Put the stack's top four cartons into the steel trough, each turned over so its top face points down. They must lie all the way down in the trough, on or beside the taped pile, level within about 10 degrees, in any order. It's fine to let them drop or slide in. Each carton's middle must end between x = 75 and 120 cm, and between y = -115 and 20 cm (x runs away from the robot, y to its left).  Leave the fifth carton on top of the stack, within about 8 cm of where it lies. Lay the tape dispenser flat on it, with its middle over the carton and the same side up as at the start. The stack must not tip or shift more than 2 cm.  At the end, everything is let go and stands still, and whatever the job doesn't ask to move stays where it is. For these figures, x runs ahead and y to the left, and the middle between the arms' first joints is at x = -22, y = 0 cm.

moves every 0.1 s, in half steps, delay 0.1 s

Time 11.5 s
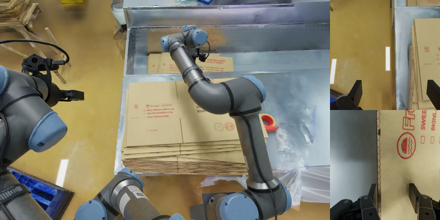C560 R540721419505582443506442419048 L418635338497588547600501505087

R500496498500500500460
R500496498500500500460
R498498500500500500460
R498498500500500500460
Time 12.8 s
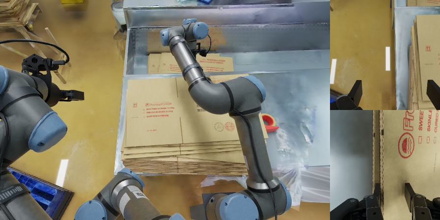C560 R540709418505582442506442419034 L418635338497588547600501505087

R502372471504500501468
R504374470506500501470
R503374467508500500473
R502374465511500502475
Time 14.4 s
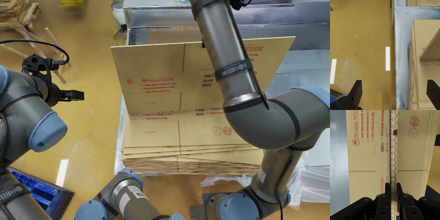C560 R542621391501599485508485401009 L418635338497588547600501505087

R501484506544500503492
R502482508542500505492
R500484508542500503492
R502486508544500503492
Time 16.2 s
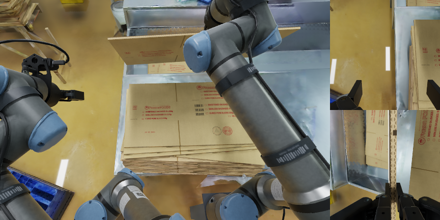C560 R540614398496585553507553416009 L418635338497588547600501505087

R470536634504500501492
R470552660507502503492
R473572684507502503492
R479594699507502503492
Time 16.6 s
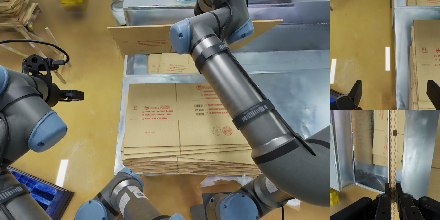C560 R535621423495583556506556417009 L418635338497588547600501505087

R489620709506502501492
R503644715508502500492
R516668711508502500492
R531690702509502502492
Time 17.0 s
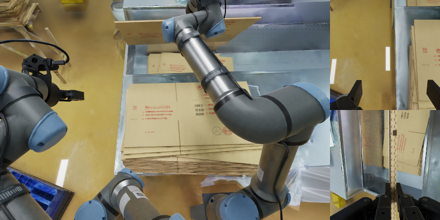C560 R533644462495580560504560420009 L418635338497588547600501505087

R544708687509502502492
R557720665510502500492
R567724643510502498492
R575722616508502498492
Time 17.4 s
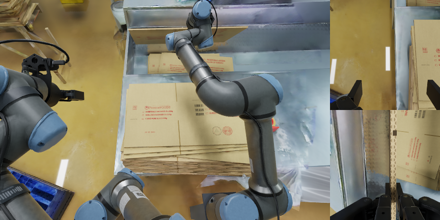C560 R541682495495576565503565424009 L418635338497588547600501505087

R576714592508500500492
R574698567508500500492
R568674546506502499491
R558642530504502499492
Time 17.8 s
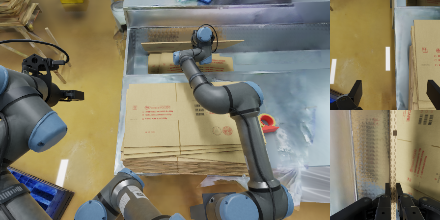C560 R556724513496572569503569428009 L418635338497588547600501505087

R545606519504502499491
R529564510
R513528503
R506506501
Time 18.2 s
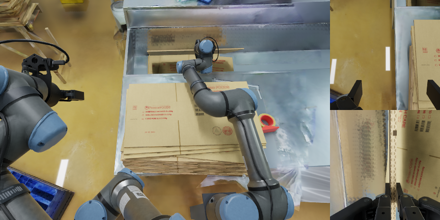C560 R561738515497571570503570429009 L418635338497588547600501505087

hold
hold
hold
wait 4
R500498500500500500540
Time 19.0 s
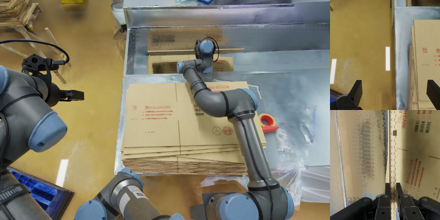C560 R562738515497571570503571429009 L418635338497588547600501505087

R500496500500500500540
R499488496500500500540
R500480492500500500540
R501454477500500500540
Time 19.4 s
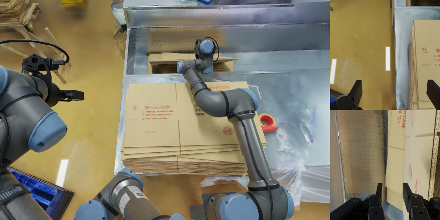C560 R562738515497571570503570429036 L418635338497588547600501505087

R500434465500500500540
R498446474500500500534
R496474491502500500522
R496496501500500500510
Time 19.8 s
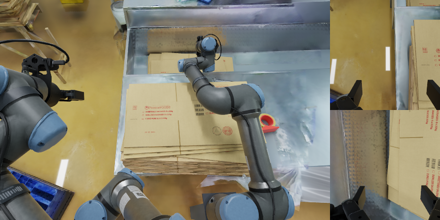C560 R562729510497571570503571429082 L418635338497588547600501505087

hold
R498504498
hold
hold
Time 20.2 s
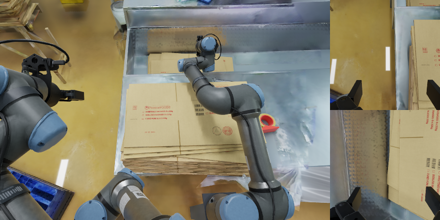C560 R562729510497571570503570429088 L418635338497588547600501505087

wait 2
R498502498
R494504493496498499500
R487506487488498501500
R479506478482498500500
R473500471478498501500
R469500462473496500500
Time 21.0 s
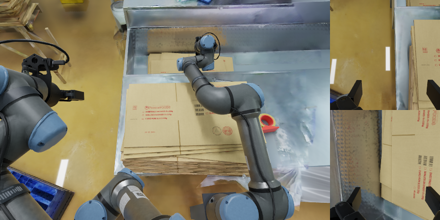C560 R559731507497577564503564423088 L418635338497588547600501505087

R466502450467496501500
R462498439464496502500
R460492429461498500500
R461488417459498499500
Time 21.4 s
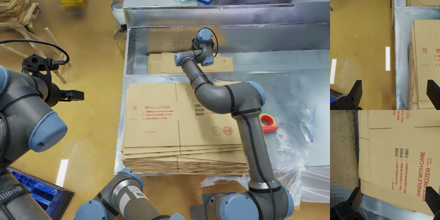C560 R553733497495589546505546411088 L418635338497588547600501505087

R461484406457498499500
R465476397457498499500
R467470390457498499500
R470462384456500497500
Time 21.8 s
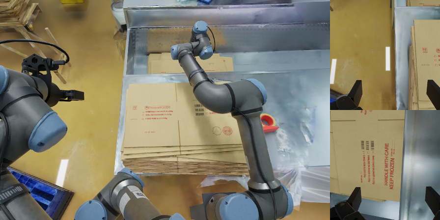C560 R546731479495598519506519402088 L418635338497588547600501505087

R473458379454500498500
R477452380456500495500
R482444383460500495500
R485442387464502494500
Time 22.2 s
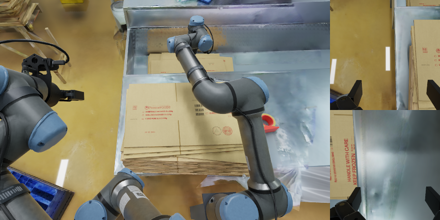C560 R542724457497599489507490401088 L418635338497588547600501505087

R487440394466502495500
R491446404469502497500
R494448417473502498500
R495454433479502497500
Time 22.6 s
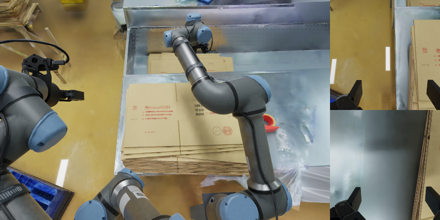C560 R539715437500595468505468405088 L418635338497588547600501505087

R495464452485502497500
R498476472491500498500
R499486488
R500492498
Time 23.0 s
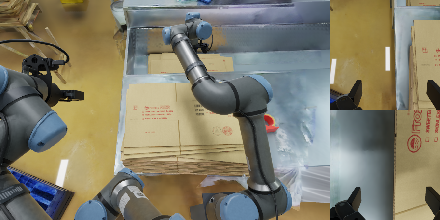C560 R539709429502591459503459409088 L418635338497588547600501505087

R500494500
R500496500
hold
hold
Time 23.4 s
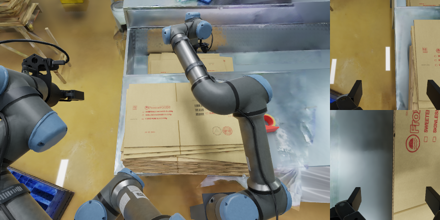C560 R539709429502591459504459409088 L418635338497588547600501505087

hold
hold
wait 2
R501508494498500500492
R501518485494500499492
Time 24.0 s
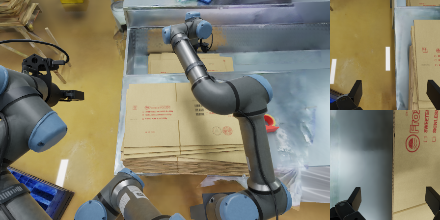C560 R539709429502591459504459409088 L418635338497588547600501505087

R500526480490500500492
R500528480489500498500
R500532480490500500500
R502532479489500498500
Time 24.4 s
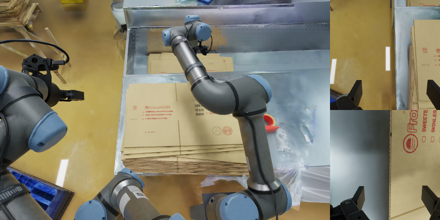C560 R539712426502589454504454411080 L418635338497588547600501505087

R501522487492500500500
R501520487492500500492
R499520488494500499492
R500526484492500500492
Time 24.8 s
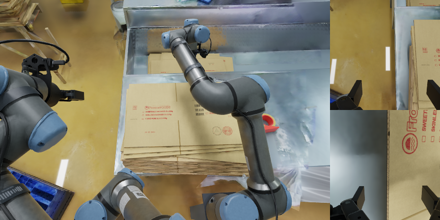C560 R539716423502587450504450413076 L418635338497588547600501505087

R501524485492500500500
R501522487492500500500
R501520487494500499500
R502518489494500499500
